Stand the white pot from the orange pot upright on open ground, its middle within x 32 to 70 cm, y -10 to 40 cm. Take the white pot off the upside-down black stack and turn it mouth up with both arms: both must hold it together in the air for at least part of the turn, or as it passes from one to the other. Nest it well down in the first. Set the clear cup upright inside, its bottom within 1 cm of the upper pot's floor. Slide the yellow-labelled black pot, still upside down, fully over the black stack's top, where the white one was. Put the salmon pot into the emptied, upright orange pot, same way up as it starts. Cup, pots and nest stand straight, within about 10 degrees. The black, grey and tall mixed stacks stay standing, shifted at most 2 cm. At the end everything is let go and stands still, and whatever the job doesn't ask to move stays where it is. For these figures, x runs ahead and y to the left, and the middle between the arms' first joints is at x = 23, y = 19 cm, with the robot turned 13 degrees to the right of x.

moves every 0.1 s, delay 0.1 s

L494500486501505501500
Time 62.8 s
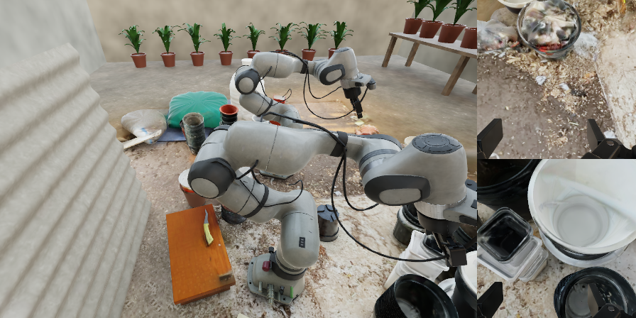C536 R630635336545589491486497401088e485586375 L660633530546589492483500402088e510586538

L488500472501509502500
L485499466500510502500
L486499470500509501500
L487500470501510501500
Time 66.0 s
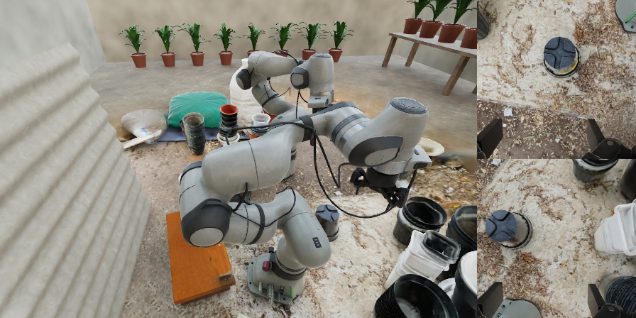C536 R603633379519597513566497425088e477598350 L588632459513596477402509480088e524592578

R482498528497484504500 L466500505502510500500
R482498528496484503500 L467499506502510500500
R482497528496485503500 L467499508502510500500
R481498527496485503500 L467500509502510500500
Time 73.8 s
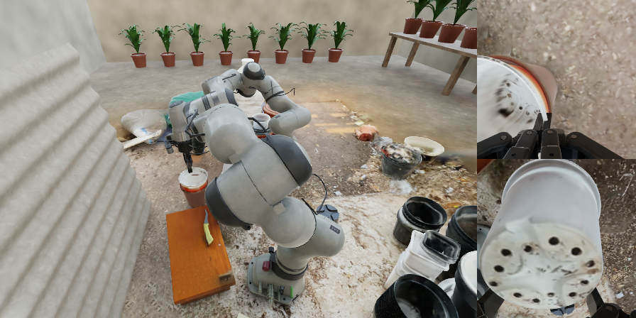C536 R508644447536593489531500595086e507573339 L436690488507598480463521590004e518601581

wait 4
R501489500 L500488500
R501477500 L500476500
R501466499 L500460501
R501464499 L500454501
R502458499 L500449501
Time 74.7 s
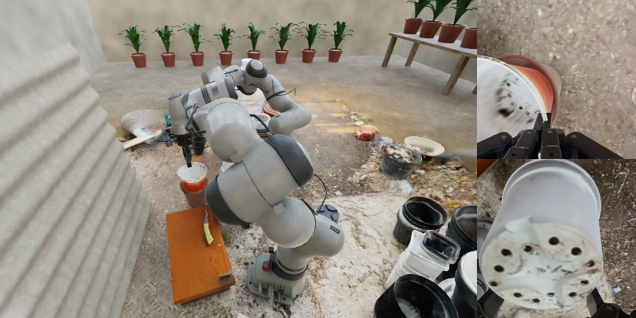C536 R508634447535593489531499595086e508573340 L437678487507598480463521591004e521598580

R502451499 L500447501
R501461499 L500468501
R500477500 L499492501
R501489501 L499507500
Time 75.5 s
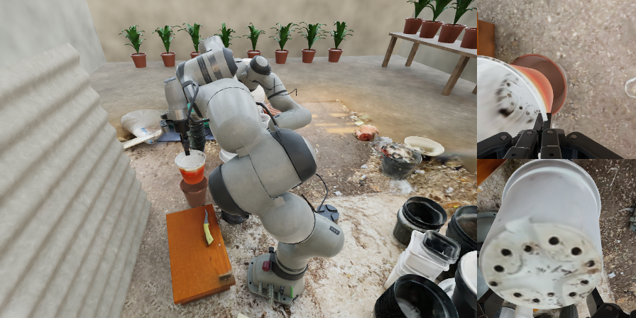C536 R509613447536593489531499595086e509571343 L437662488507598480463522590004e523593579

R501493500
R500492500
R500494500
R501496501
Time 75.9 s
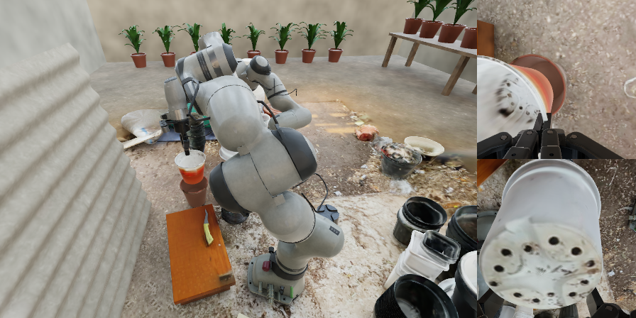C536 R509610447536593489531499595086e510570344 L436662488507598480463521590004e523593578

hold
hold
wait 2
R494500493 L509497512502497501496
R488500486 L517495523504495501496
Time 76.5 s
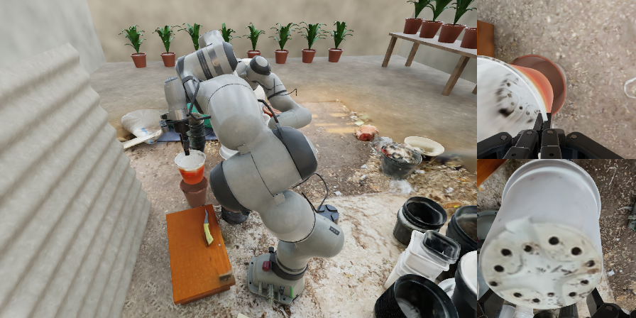C536 R509609447536593489531500595086e510570344 L437662488507598480462521590004e524593579

R484500482 L524493530504495501496
R486501483 L524495528503494501496
R487502484 L526497524502493501496
R487501484 L527497522501494501496
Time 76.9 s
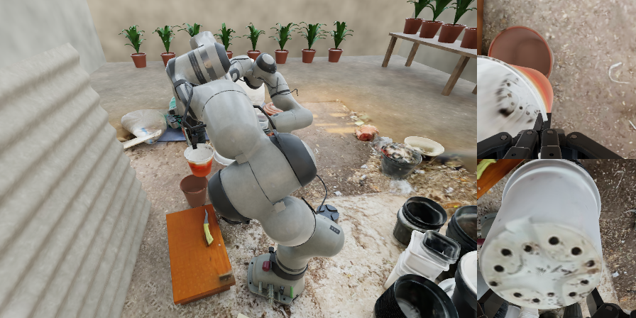C536 R503609440536593489530500595086e509572340 L446660499508599486454516587004e533591585

R492500490 L529497520500494501496
R498501497 L531498519500493500496
R501502501 L533499515500493500496
L533500513500494500496
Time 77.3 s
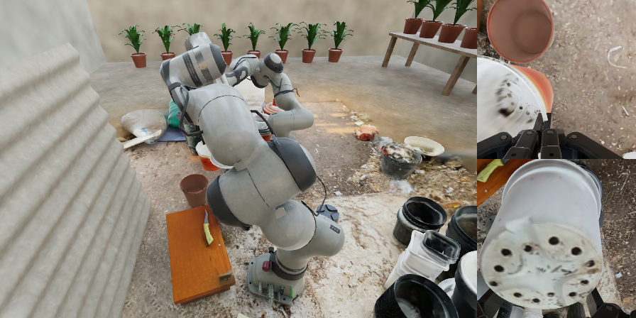C536 R500609437536593489531500595086e508573338 L458658507509599487445515582004e543593592

L534500510500494501496
L534501509500493501496
L535501507500493500496
L535501507500493500496
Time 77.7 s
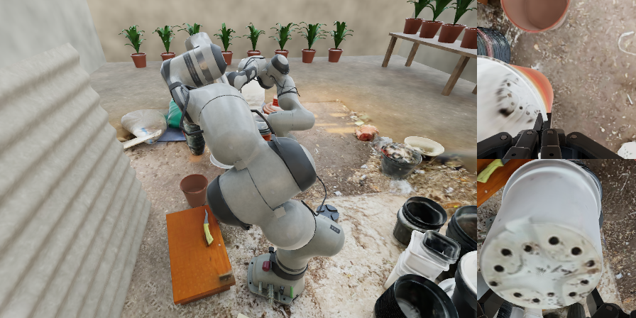C536 R500609437536593489530500595086e508573338 L472658511509599488437515576004e553597599

L536500504500493500496
L537500502500493500496
L536501499500493500496
L536501497500493500496
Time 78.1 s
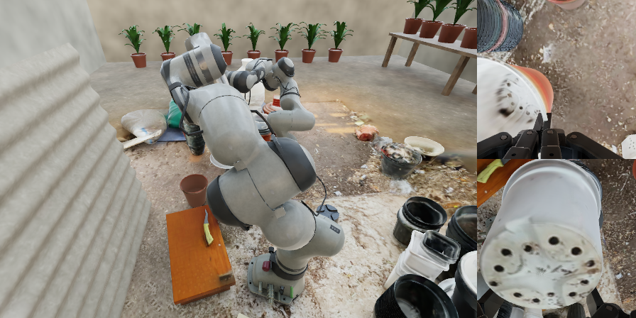C536 R500609437536593489531500595086e508573338 L486658512510599490429515569004e562601603

L536501493500493500496
L535501490500493500496
L533501488500494499496
L533501486500494499496
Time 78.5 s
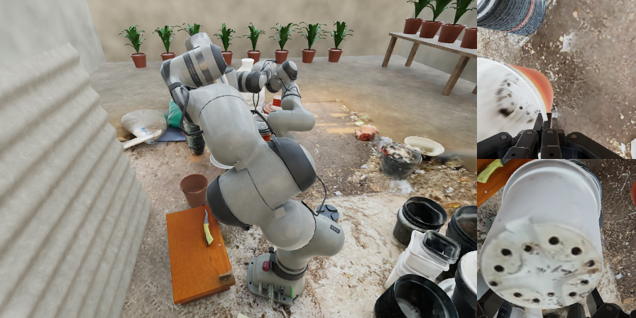C536 R500609437536593489531500595086e508573338 L500658509511599491422514561004e566606606

L531500483500494500496
L531500481500494500496
L529501478500494500496
L527501477500494500496
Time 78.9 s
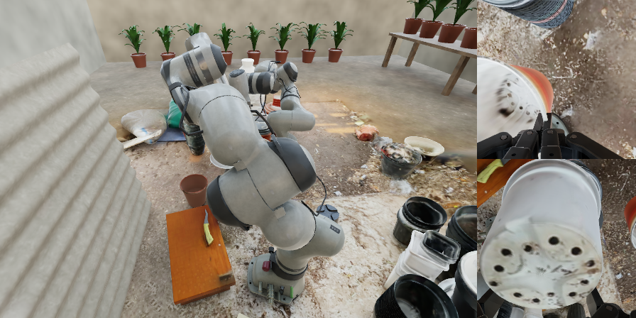C536 R500609437536593489531500595086e508573338 L512658501512599492416515553004e565607606

L527502476500493500496
L528502477500492499496
L528503479500490499496
L528504480500488500496
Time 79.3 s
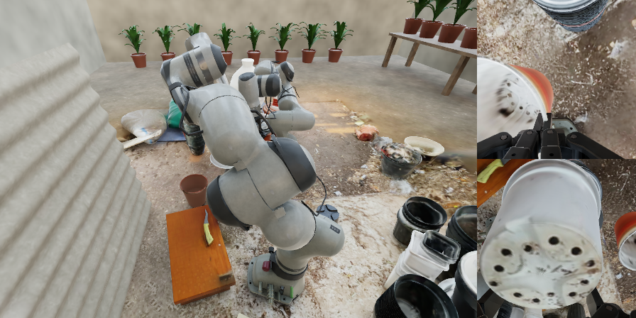C536 R500609437536593489531500595086e508573338 L523658492513599493410515541004e559606605

L526505478500487500496
L524507475501487500496
L523507474501487499496
L524507474501488499496e468485479
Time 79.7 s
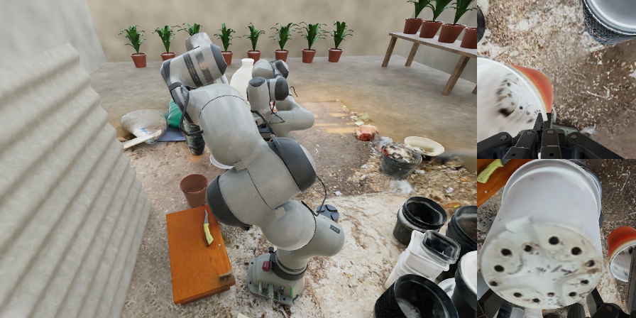C536 R500609437536593489531500595086e508573338 L534661482514599496404514522004e549602601

L525508478500488499496e472490481
L527510480500488500496
L528511484500488500496
L529512487500488500496
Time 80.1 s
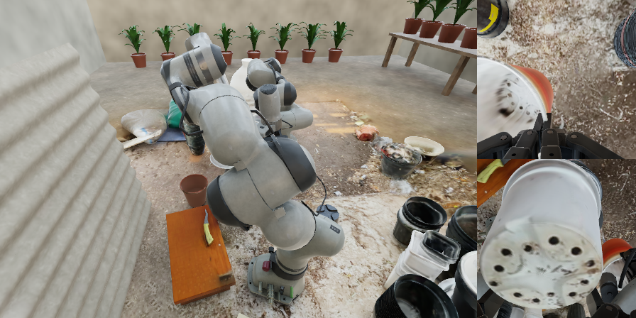C536 R500609437536593489531500595086e508573338 L545664473515599499401515503004e537597592

L531511489501488499496
L532511489501488500496
L532511489501489500496
L532511489500489500496
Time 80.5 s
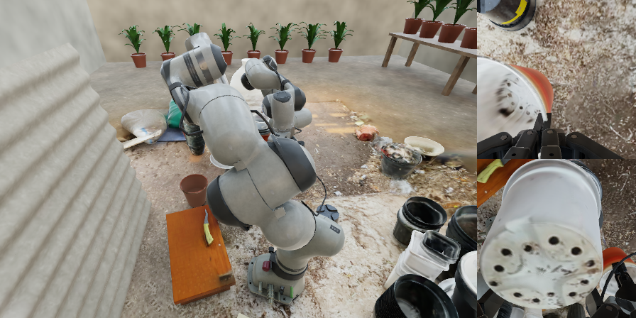C536 R500609437536593489531500595086e508573338 L557668467514599502402514485004e530592584

L531512491500488499496e485489473
L532511490500488499496e485488469
L532512491501489500496
L531512491501489501496
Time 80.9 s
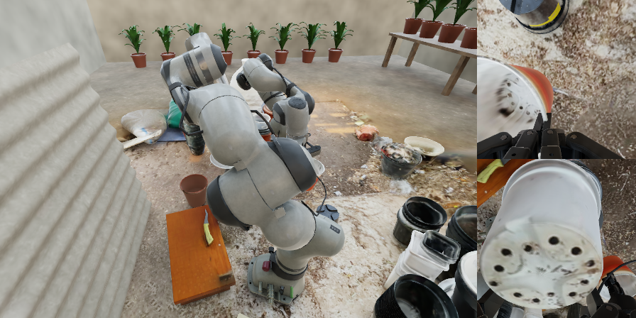C536 R500609437536593489531500595086e508573338 L571672463514599504407515467004e523588572

L531512493501488500496
L532511494500488499496
L532511497500489499496
L533511498501489500496
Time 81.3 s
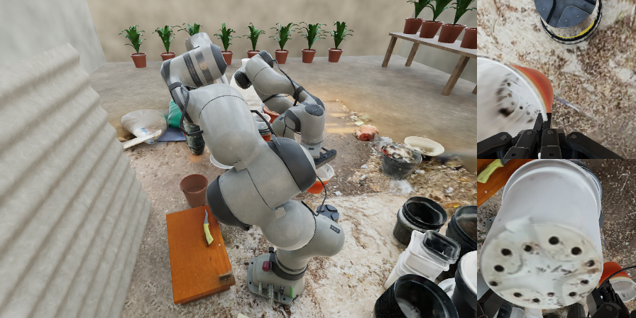C536 R500609437536593489531500595086e508573338 L584676460513599506415514450004e521581558

L533512500501488500496
L533512500501488500496
L532511503501489499496
L532511504501489499496
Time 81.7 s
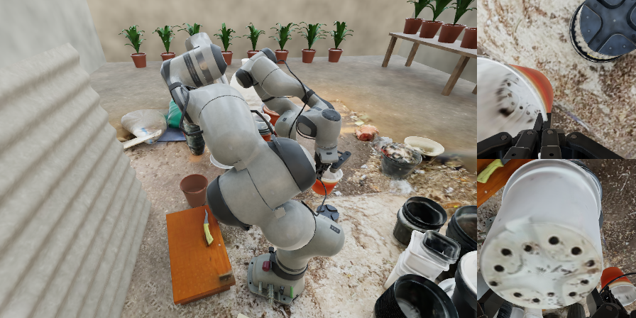C536 R500609437536593489531500595086e508573338 L598681460511599509425514435004e524575544

L531511507501488500496
L531512509501488500496
L530512512500488500496
L528512515500489500496
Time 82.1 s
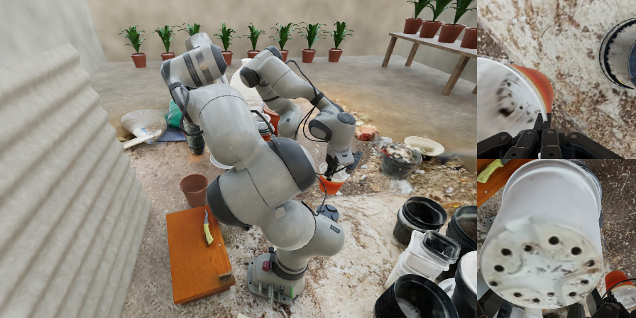C536 R500609437536593489531500595086e508573338 L611685463509599511439514422004e528571533

R514499501 L526512519501489500496e511495479
R529499502 L526512520501488500496e512495479
R537500502501502503490 L524512521501489500496
R534502501502503504490 L523513522500489500496
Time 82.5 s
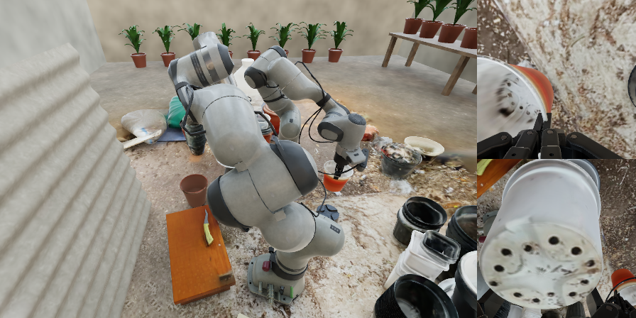C536 R508609437535593489532500595086e509574336 L623689470507599513455514412004e533569524

R533502500503505506490 L522514523501489500496
R532504501504507507490 L521514524501489500496
R532505502505507508490 L514517517501492500496
R532506502506508508490 L508520511500496500496
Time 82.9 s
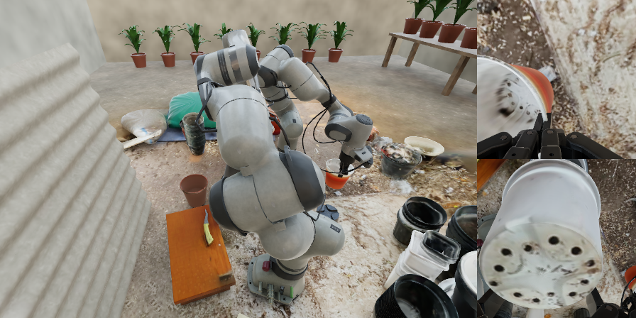C536 R522610438525596491540498592086e510575332 L633694479504599514471514405004e540566518

R518503500503504504490 L501514504
R516503501503504504490 L500512502
R516503502503506504490 L499512500
R522504501504505506490 L499515501
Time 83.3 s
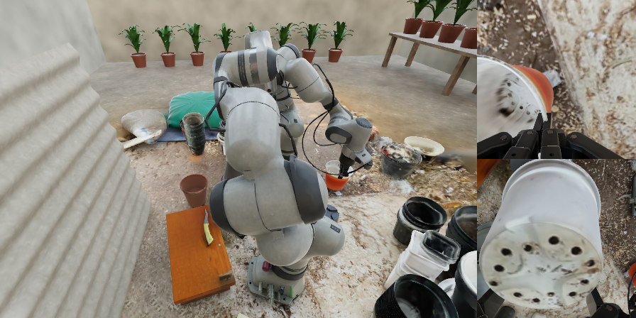C536 R531611438517598495548496588086e511576329 L634699481504599513473514405004e546564516

R512502501502502503490 L500510502
R507501501502502501490 L499504501501500500531
R508502500502503501490 L498502500501500499531
R511502501502503503490 L499502501501501500529
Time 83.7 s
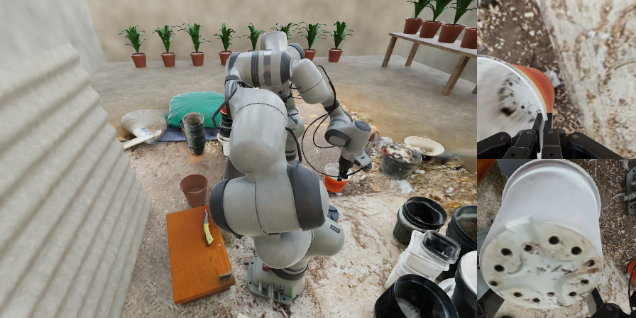C536 R537612438512599498552495585086e510576328 L634702481504599514474514405010e549563515

R508502501501502502490 L499502501501501500520
R506501501501502501490 L499502502500501500511
R506501501501502501490 L498502501
R508501501501502502490 L498502501
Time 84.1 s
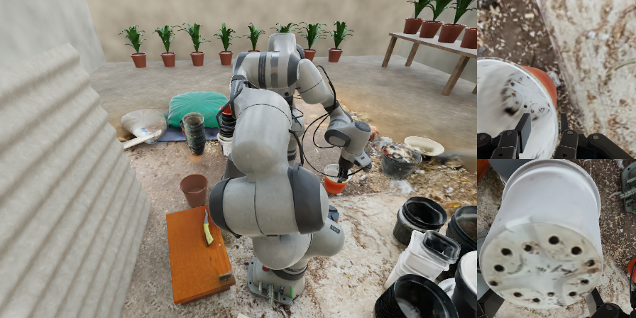C536 R540613438509600500555495583086e510577328 L634702481504599514473515405035e549564515

R507501501501501502490 L498502501
R504501501 L498502501
L498502501
L498502501
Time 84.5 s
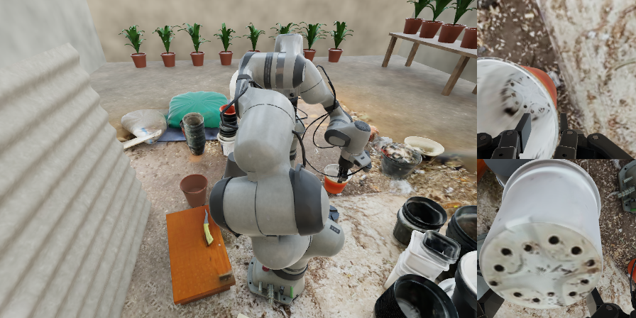C536 R543613438507600501557495582086e510577328 L634702481504599514473514405035e549564515

L498502500
L498502500
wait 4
R514502500503504503490 L500500500
R528504501506508506490 L500499500
R532506502507508507490 L500484500496500501500
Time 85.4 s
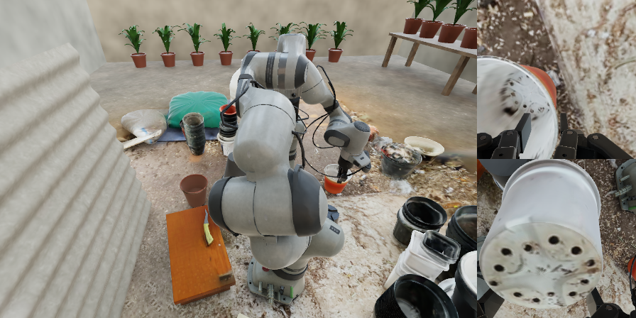C536 R546613439505600504560494579086e510577328 L634702481504599514473514405035e548564516

R524506502506505505490 L501469500492499502500
R519504502505505504490 L499461500490500503500
R526505501507507505490 L500470499487500504500
R532506502508508506490 L505476499483500504500
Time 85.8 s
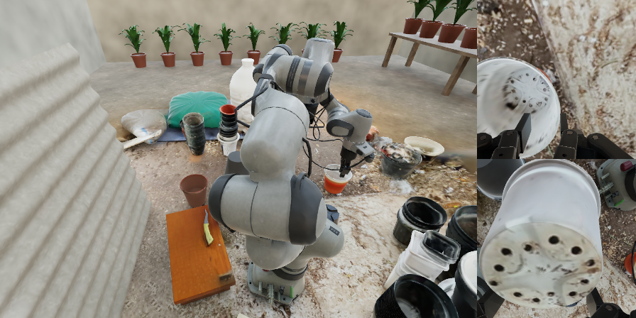C536 R557615439498599513569492572086e510578327 L634691480502600502474502404035e539566521

R534507503509508506490 L508479501481500504500
R532507503508508506490 L506479500481500504500
R532506503508508505490 L505480498482500504500
R533507503509508505490 L506480499482500504500
